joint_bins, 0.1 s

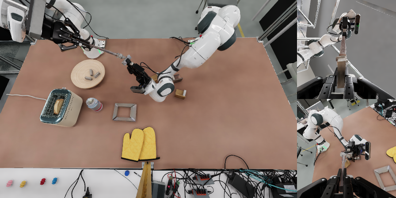R joints 75 -32 -49 -114 24 108 -48, 426 -247 544, -11 75 -65, 92 -17 -35, 8. L joints -22 55 -24 -86 -111 71 48, 411 -94 407, -34 -57 75, 38 64 67, 17. Camera 828 28 931, -35 -1 -94, 0 100 -1

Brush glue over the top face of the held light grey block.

129 129 127 129 128 127 127 0 128 128 128 128 128 128 128 1
